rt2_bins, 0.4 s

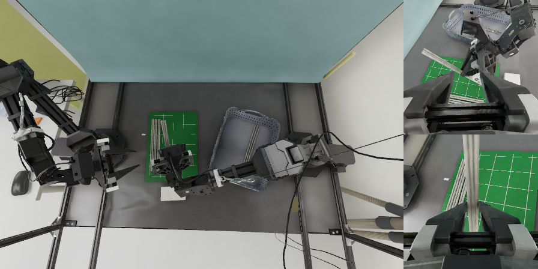R -11 136 112, 72 36 -59, 31 -93 -20, 17. L -72 212 264, 32 -83 -47, -95 -29 -13, 39. Camera -141 -5 809, 27 1 -96, 2 -100 0

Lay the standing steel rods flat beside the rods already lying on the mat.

0 142 136 107 125 184 127 213 129 128 127 128 128 128 100
